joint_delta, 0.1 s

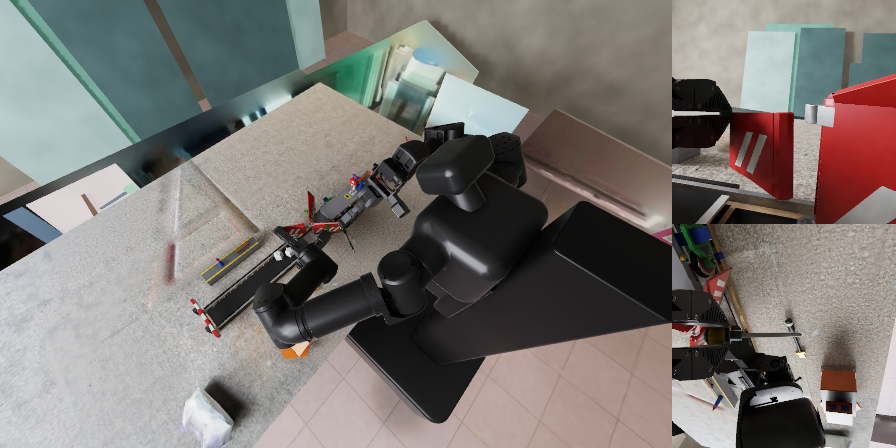R joints -54 -41 71 -138 37 4 70, 296 104 186, 23 60 -76, -2 79 62, 21. L joints 114 117 70 -124 30 58 66, 506 271 86, 99 9 -9, -8 -8 -99, 3. Camera -38 468 996, 38 -36 -85, -70 -71 -1

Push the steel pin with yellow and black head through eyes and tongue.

R517419494475670401306479 L500500500500500500500497
